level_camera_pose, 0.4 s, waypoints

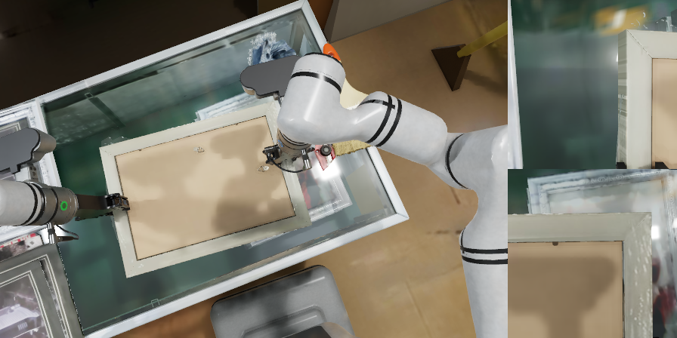R 61 724 167, -1 100 0, 96 1 28, 25. L -255 723 70, 22 97 6, 94 -23 27, 30. Camera 755, 0 98 20, 100 0 0
R515681292499600500596501528025 L436681268522597506594477527030

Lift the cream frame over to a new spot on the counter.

R515681292499600500596501528020 L436680268517598505595482527042
